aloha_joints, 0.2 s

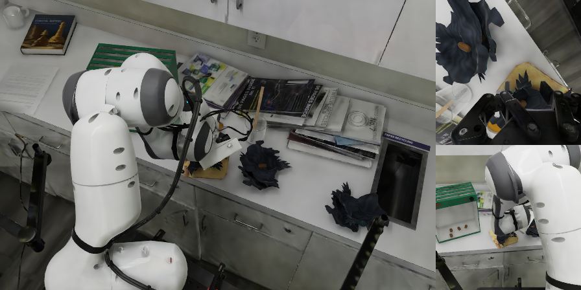R joints 33 38 -19 -130 2 175 -41, 550 88 89, 20 -14 -97, -80 55 -25, 55. Camera -135 -285 1227, 52 28 -80, 47 -88 0
[0.574, 0.671, -0.337, -2.266, 0.041, 3.063, -0.708, 0.63]

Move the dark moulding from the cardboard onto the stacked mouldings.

[0.547, 0.702, -0.315, -2.251, 0.047, 3.080, -0.711, 0.64]
